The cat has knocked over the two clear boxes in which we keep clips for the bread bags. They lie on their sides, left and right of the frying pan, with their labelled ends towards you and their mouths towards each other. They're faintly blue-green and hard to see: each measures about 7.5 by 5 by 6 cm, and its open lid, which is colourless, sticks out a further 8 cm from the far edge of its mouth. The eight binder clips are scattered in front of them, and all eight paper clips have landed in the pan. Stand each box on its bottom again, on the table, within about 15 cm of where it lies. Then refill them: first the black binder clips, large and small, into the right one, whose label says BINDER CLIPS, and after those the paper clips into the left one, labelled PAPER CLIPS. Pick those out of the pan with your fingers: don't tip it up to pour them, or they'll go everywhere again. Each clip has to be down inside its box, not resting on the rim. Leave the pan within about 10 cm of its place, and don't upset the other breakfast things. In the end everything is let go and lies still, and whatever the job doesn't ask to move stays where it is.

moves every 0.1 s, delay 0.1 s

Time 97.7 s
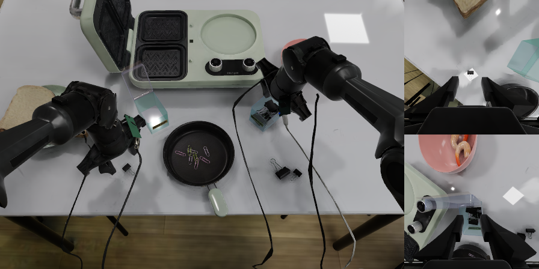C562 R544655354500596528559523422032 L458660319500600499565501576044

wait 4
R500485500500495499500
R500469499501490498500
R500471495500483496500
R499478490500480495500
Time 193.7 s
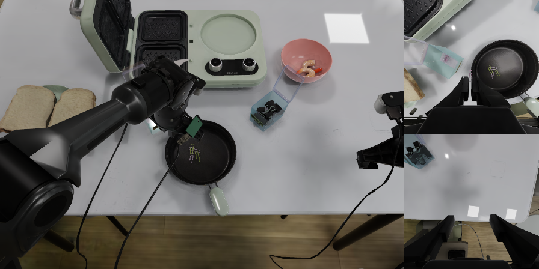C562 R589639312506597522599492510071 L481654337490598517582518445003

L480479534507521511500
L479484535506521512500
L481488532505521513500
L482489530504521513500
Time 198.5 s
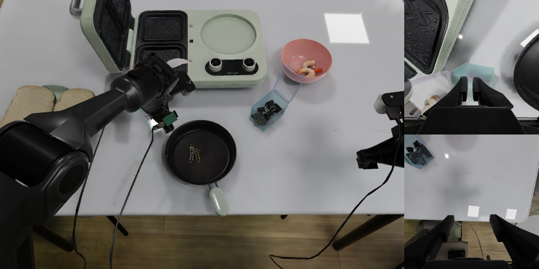C562 R589639312506597522599492510071 L470663353479594527552534422008

L502479495500499500500
L504457491501497499500
L508457486501491494500
L514468482501486489500
L522487476498481486531
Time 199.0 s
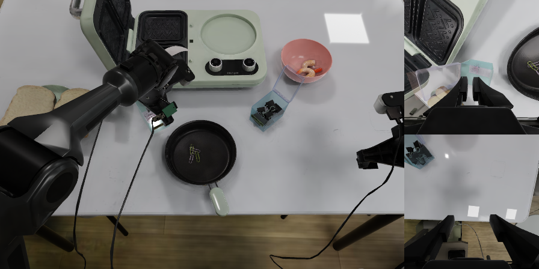C562 R589639312506597522599492510071 L471651351481594528560534427008

L528499471495480486531
L532505466493479486517
L533506463492479486500
L532509462491479488500
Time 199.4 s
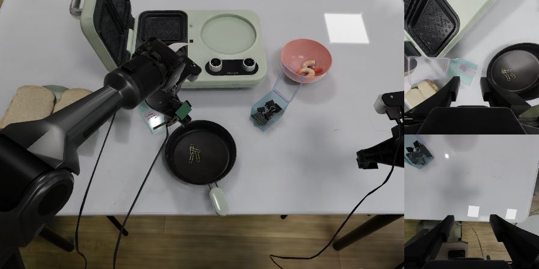C562 R589639312506597522599492510071 L480650343490597522579521442039

L530512462490479489500
L520511472492485493500
L517513475491486494500
L516514476491487495500
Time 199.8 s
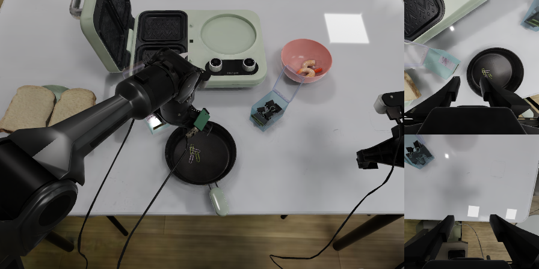C562 R589639312506597522599492510071 L488652335495599515590511457039

L516515476490487496500
L512515479491490497500
L510516481492492499500
L509515483492492499500
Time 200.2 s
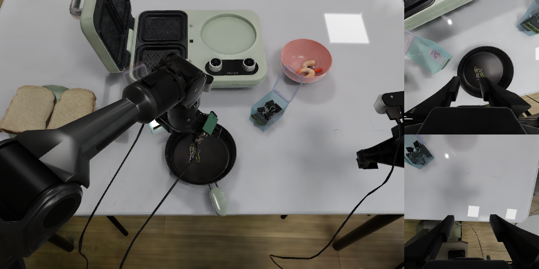C562 R589639312506597522599492510071 L492653332498599510594505467039

L509515483492493499500
L508514484492493499500
L508513485493494499500
L508512485493494499500
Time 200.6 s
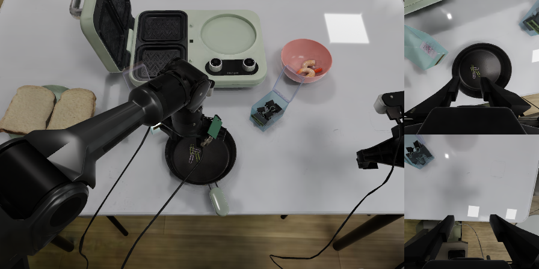C562 R589639312506597522599492510071 L494656329498600506596503473039

L508512485493494499500
L507511486493495499500
L505509488494496499500
L504507490495498499500
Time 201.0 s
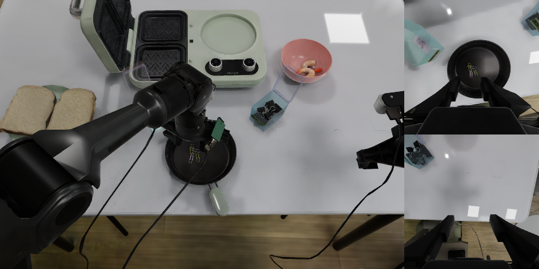C562 R589639312506597522599492510071 L496658327499600503597502478039

L503506491496499499500
L503506491496499500500
L503506491496499500500
L502506492496499500500
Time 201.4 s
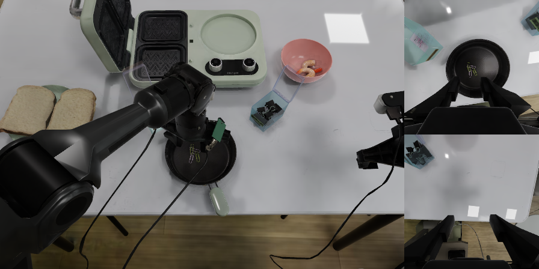C562 R589639312506597522599492510071 L496658327499600502598501478039

L501504494497499500500
L499503496
L499502498
L499501498
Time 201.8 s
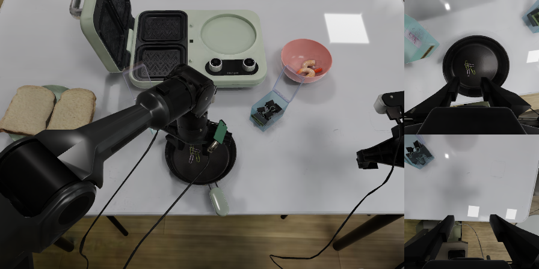C562 R589639312506597522599492510071 L497659326500600500598500479039

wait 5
L500507498500494500492
L501513497499489500492
L502519497500486500500
L503521499501487500500
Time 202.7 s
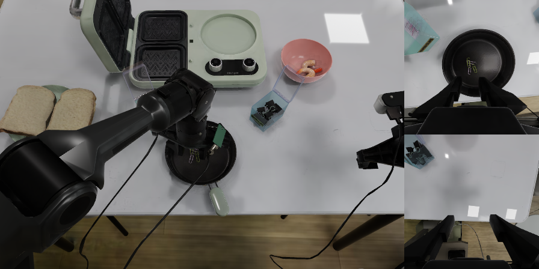C562 R589639312506597522599492510071 L496662323498600497599502488032

L504517501501490499500
L503515503501495499500
L503513504502498499500
L502512504
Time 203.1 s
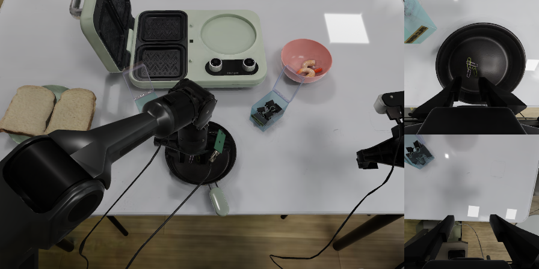C562 R589639312506597522599492510071 L496668322497600497600503497032

L502511503
L502507503
L502504503
L502502504
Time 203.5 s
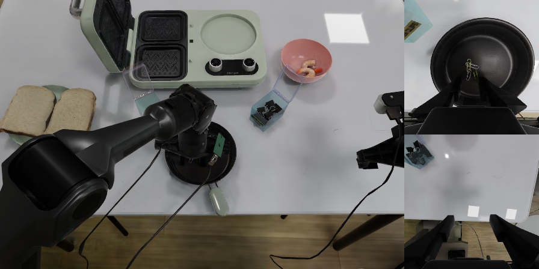C562 R589639312506597522599492510071 L496670322498600497600502497032

L502501504
L502501503
L502500504
L501500503
L501503502
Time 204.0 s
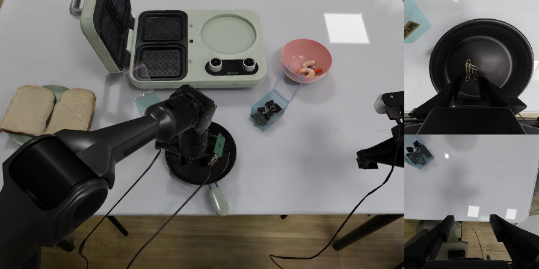C562 R589639312506597522599492510071 L496670323498600498600502497032

L500506502
L500506501
L498506499
L497507498
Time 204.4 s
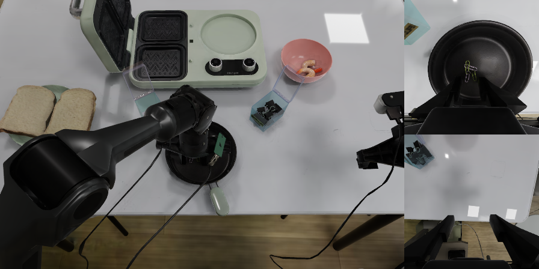C562 R589639312506597522599492510071 L497671323499600499600501497032

L497507498
L497506498
L497506498499500501473
L497506498499500501473
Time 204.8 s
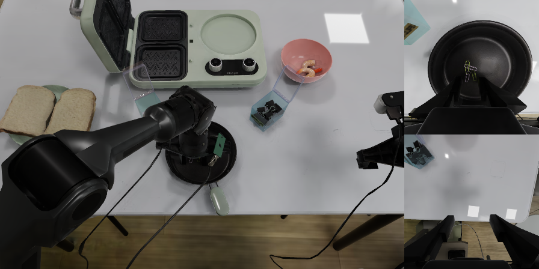C562 R589639312506597522599492510071 L497671324500600500600500497017

L496506497498500501488
L496506497
L496506497
L496506497
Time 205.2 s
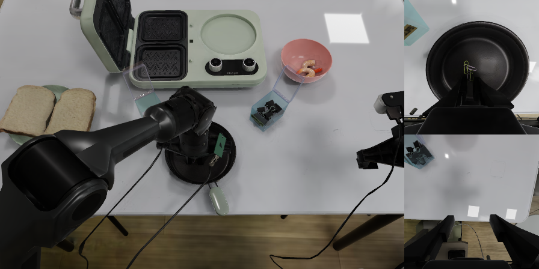C562 R589639312506597522599492510071 L497671324500600500600500497009

L496506497
L496506496
L497506496
L497506496
L497506496
L496506496
L496506497
L496506497
L494484499500503502507
L492463503501506502500
L486459511504513504500
L483457521508519504500
L480463528511522504500
